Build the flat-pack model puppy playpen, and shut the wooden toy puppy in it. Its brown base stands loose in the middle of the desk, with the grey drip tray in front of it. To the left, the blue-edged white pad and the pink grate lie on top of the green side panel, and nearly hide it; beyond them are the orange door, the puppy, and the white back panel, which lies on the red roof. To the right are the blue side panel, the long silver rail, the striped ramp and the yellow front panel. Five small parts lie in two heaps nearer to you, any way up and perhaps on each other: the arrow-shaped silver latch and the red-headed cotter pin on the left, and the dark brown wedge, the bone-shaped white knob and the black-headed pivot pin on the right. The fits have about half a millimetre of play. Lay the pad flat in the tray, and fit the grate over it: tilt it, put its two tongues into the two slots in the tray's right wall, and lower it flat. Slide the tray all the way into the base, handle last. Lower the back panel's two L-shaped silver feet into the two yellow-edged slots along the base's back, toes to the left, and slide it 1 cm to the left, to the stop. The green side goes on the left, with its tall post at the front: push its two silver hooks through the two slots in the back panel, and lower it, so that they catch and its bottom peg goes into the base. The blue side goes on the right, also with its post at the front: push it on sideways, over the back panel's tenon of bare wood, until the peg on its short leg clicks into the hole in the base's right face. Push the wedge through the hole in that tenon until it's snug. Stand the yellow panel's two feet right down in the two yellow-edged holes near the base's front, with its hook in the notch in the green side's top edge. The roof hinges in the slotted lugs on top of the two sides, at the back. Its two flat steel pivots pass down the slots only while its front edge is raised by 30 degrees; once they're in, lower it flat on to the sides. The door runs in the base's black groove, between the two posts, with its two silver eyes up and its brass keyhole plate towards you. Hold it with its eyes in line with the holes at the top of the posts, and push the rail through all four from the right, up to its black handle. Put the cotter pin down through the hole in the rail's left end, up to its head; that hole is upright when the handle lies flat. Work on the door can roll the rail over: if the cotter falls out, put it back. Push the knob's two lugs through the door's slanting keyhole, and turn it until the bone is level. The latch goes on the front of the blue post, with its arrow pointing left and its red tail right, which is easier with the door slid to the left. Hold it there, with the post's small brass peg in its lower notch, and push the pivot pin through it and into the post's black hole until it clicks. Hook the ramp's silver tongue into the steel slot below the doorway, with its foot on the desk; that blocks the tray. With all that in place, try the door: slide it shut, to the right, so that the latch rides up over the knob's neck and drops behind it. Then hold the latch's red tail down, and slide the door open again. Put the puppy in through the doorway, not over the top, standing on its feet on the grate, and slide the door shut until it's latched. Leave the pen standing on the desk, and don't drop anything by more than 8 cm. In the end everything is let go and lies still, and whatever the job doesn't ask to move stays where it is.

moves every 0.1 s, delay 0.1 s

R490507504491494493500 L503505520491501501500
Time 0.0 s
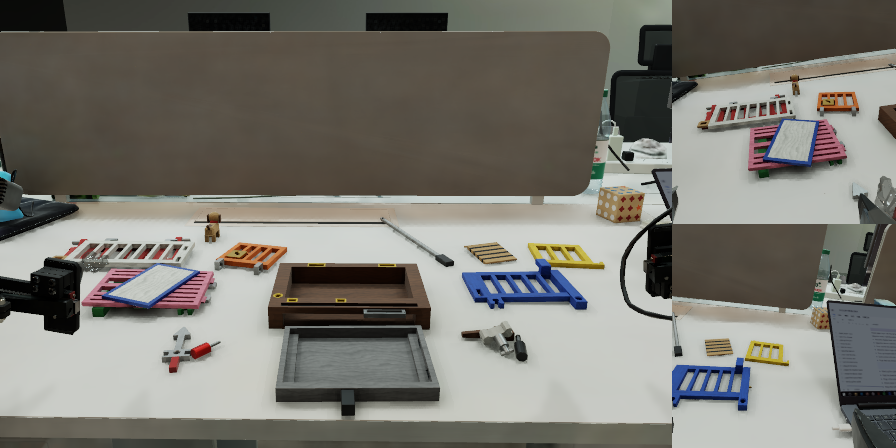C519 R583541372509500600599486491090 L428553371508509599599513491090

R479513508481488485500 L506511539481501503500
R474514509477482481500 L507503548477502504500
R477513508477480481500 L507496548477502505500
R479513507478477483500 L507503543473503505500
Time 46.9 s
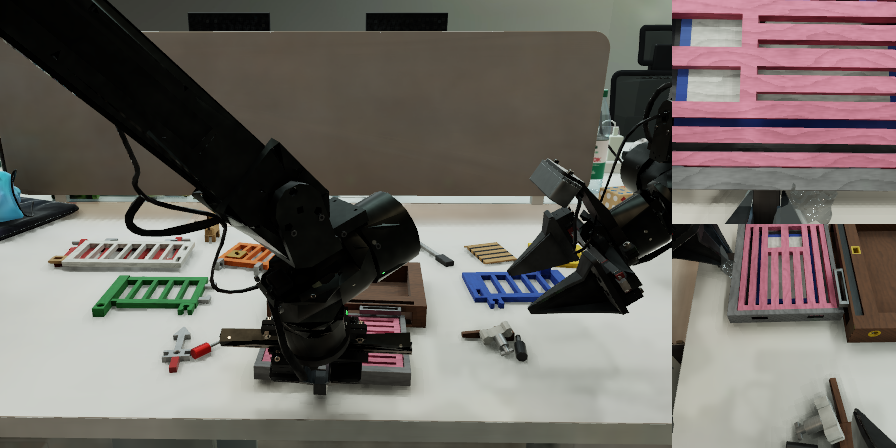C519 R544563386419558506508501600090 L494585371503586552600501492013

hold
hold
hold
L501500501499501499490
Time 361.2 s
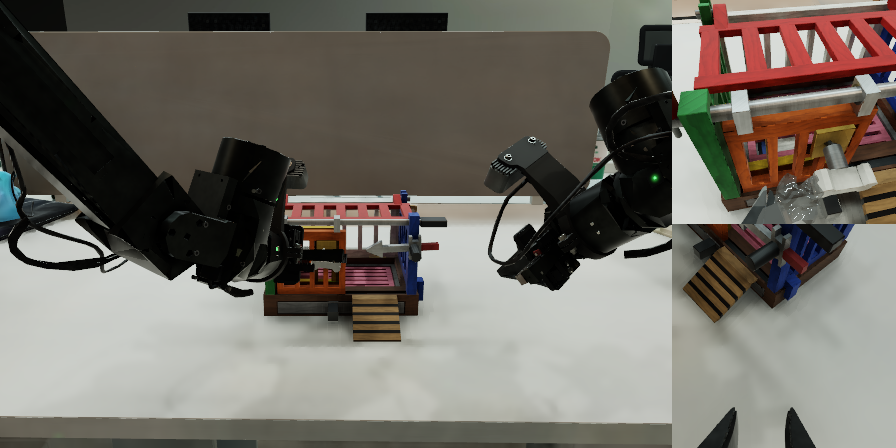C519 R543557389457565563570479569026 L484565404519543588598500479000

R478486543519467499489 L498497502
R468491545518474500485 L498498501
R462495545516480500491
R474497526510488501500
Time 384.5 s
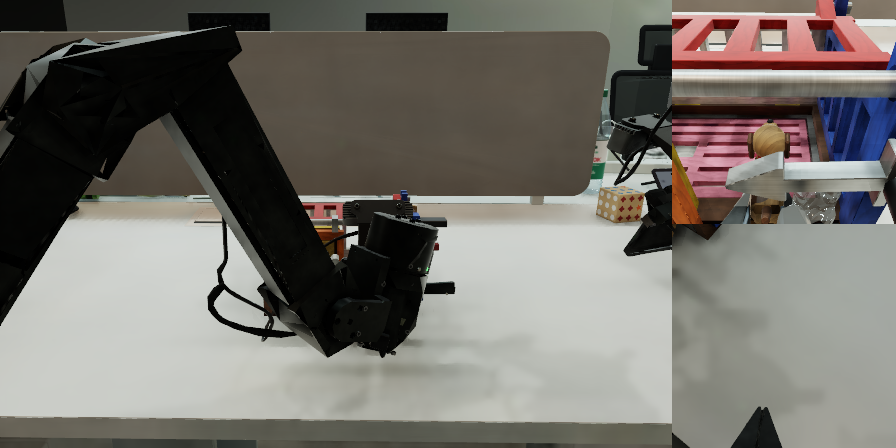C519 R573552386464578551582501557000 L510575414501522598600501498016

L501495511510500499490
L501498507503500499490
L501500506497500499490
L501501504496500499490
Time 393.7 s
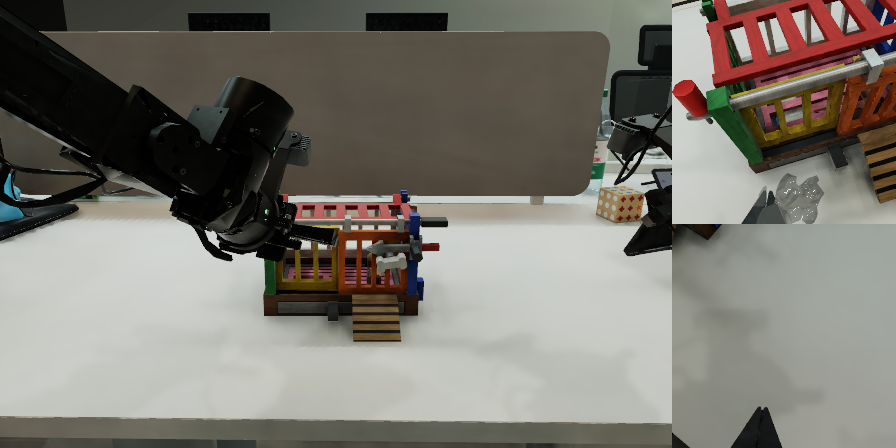C519 R573552386464578551582501557000 L481559397515557580595513473000

L442501478481516508500
L444499478483516503500
L445497479487515498500
L446495479490514495500
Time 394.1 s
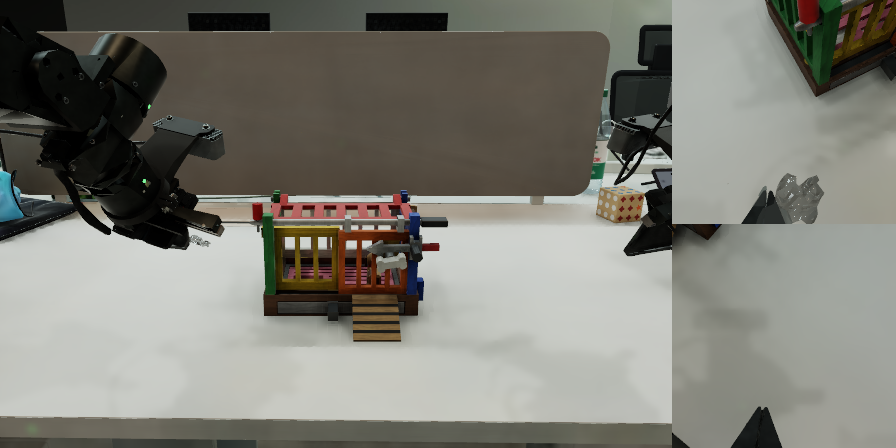C519 R573552386464578551582501557000 L454556390521576562588512455000

L448494479494512494500
L449493479497511493500
L472496485498509495500
L494499492499507497500
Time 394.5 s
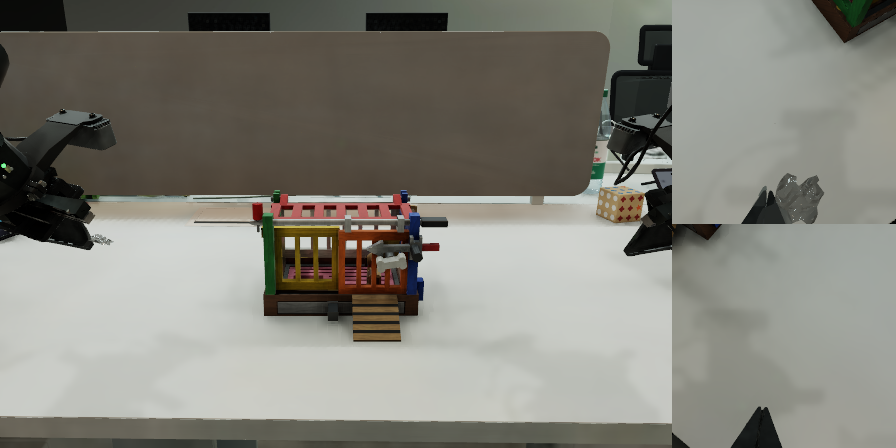C519 R573552386464578551582501557000 L432554384532578554584503446000

L505500496500504498500
L503500498
L502500498
L502501498
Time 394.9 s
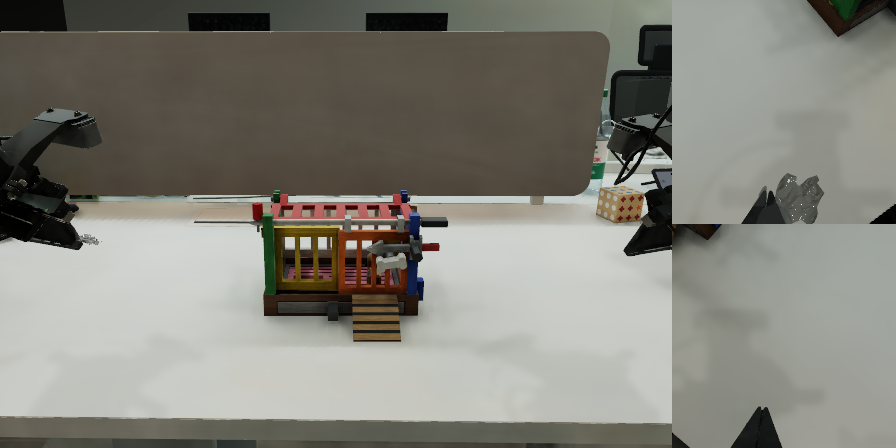C519 R573552386464578551582501557000 L432553383535577553582502443000

L502501498
L501501498
hold
hold
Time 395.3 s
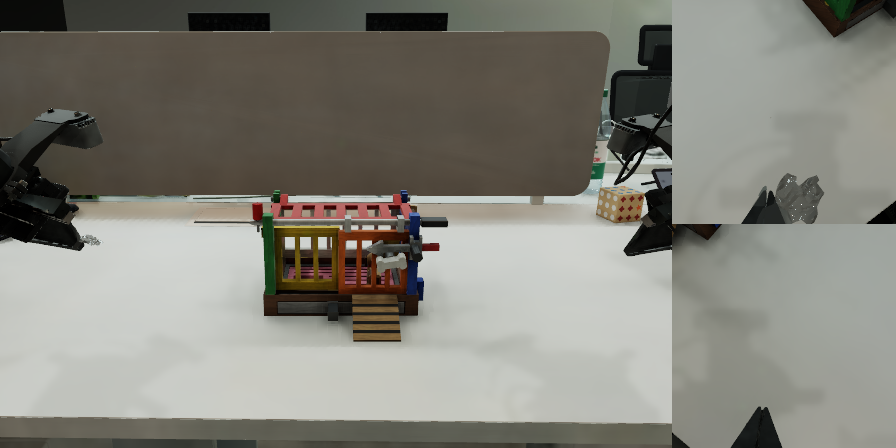C519 R573552386464578551582501557000 L432554382536577552582501442000

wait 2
L515501502500500502500
L529503504500499503500
L535503507500497504500
L533502510501493504500
L533502511502492505500
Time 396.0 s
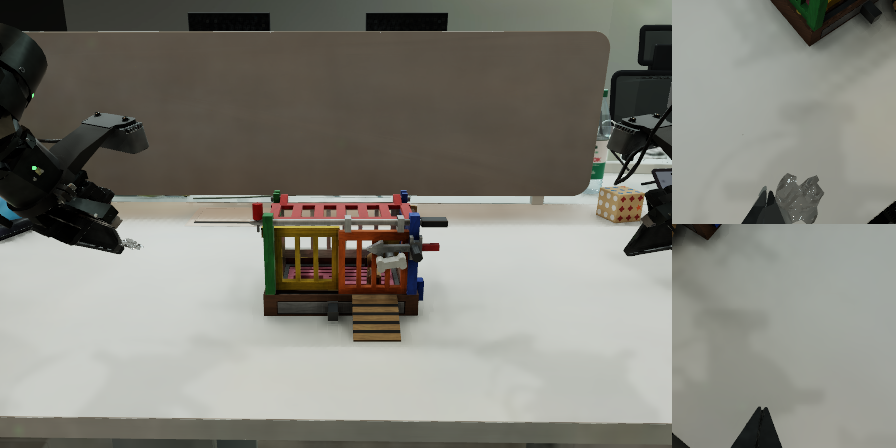C519 R573552386464578551582501557000 L442555383535579551580503440000

L531501511503492505500
L531501511505491504500
L532499512507491503500
L531498513508490503500
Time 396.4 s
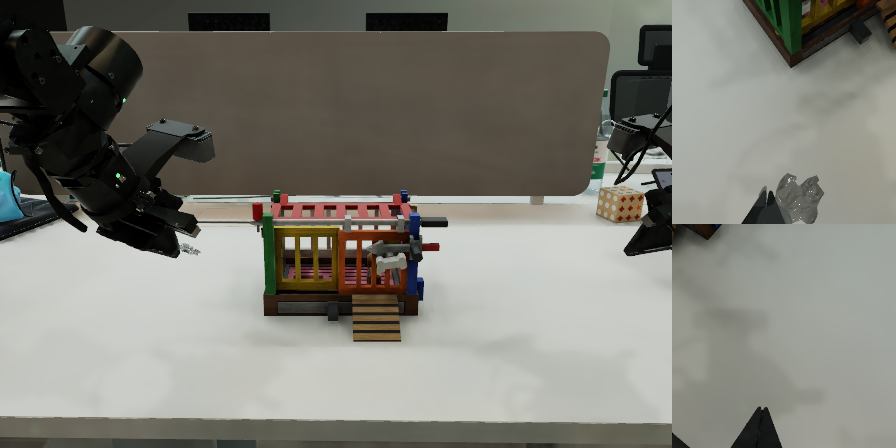C519 R573552386464578551582501557000 L457557385527580554583509445000

L532497513508490502500
L534496514510490500500
L533496513511490499500
L533496513512490497500
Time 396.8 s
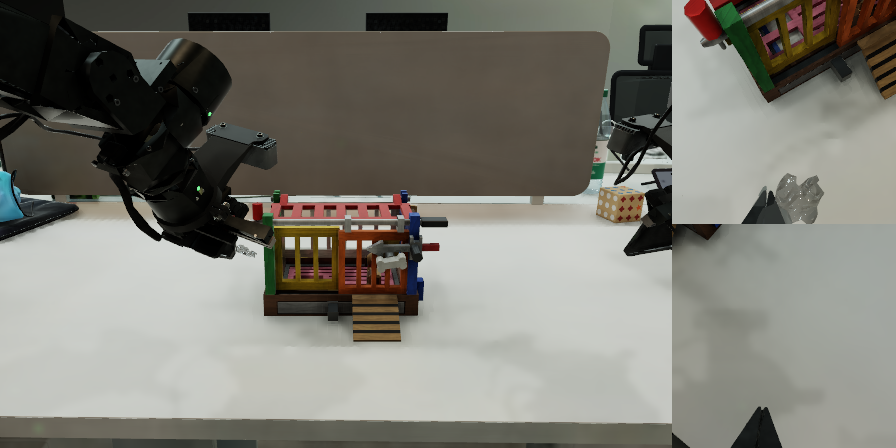C519 R573552386464578551582501557000 L471558388520576562586516452000

L535495513513489495500
L534494513513490494500
L535494513513490492500
L536493513513490490500
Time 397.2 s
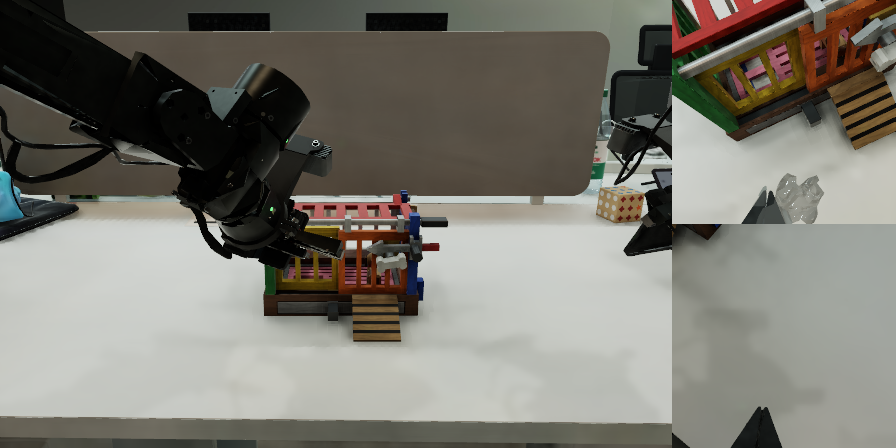C519 R573552386464578551582501557000 L485560391518567572590518461000

L534493512512491490500
L535493511512492489500
L535493512511492488500
L533493510510492489500
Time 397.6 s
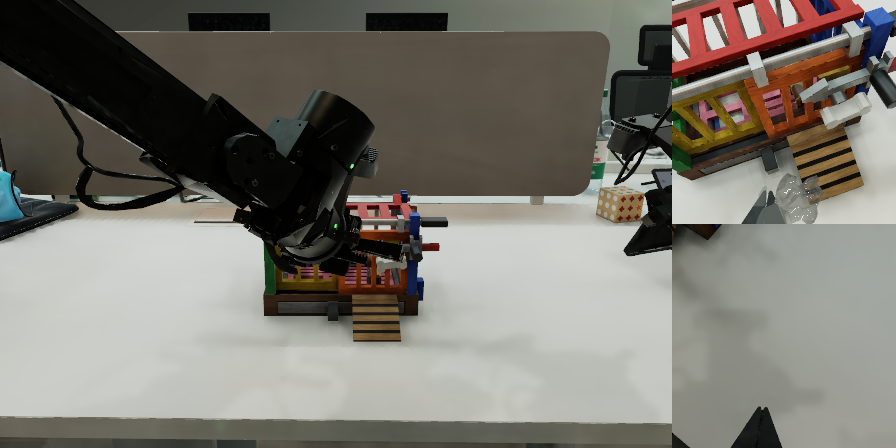C519 R573552386464578551582501557000 L499561394518556581594513469000

L520492508508494491500
L516493507506495493500
L516493507505495494500
L515495507504495495500
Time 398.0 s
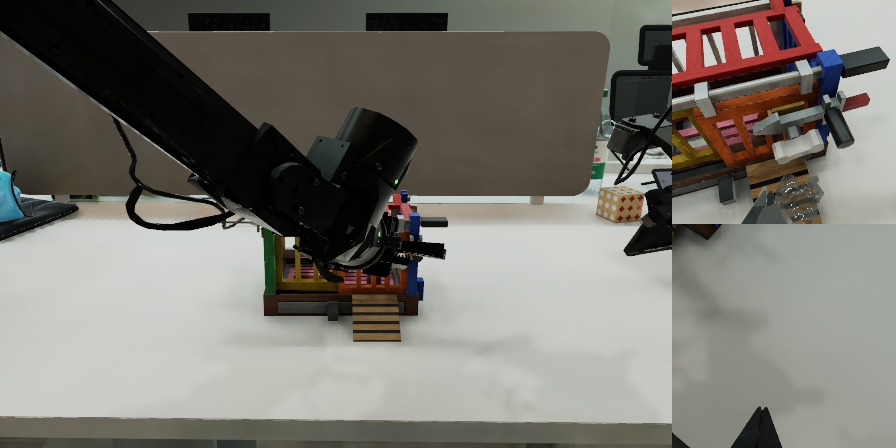C519 R573552386464578551582501557000 L508561396520549585596507474000

L513494505504496495500
L509494505504496495500
L508494504504496496500
L507494504504497496500
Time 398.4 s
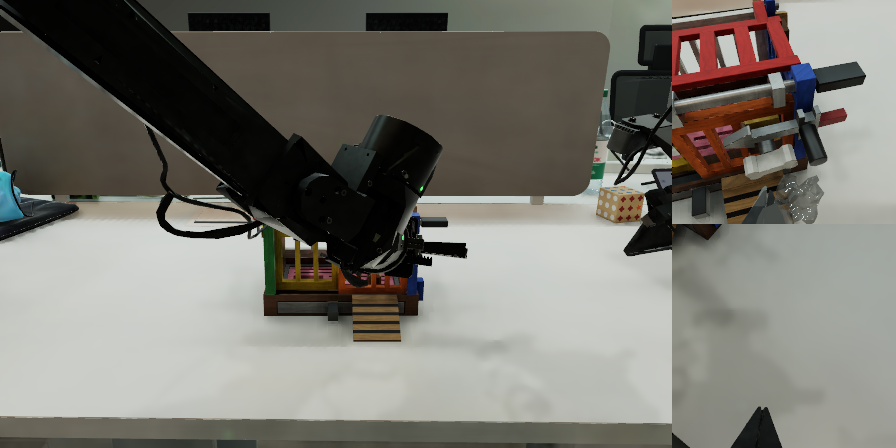C519 R573552386464578551582501557000 L513561398520546586597504475000

L507495504503497497500
L507495504503497497500
L506495504503496497500
L503494503503497497500
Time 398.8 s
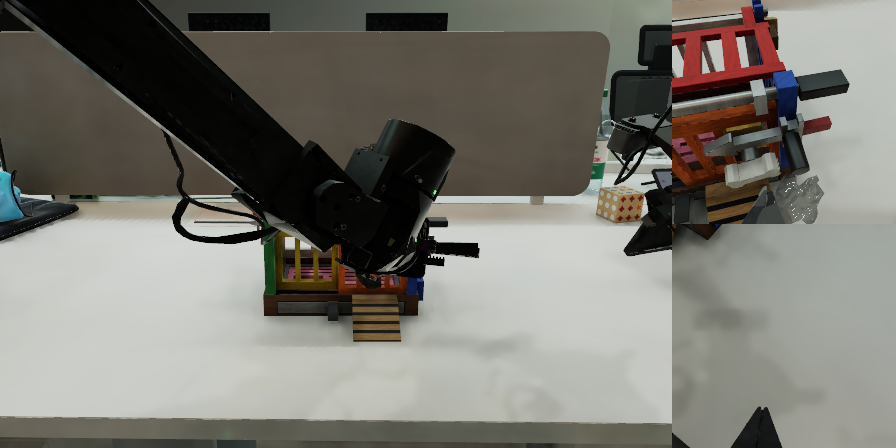C519 R573552386464578551582501557000 L516561398521545587597502476000

L500494503502497498500
L499494502502497498500
L499495502502497499500
L499495502502497499500
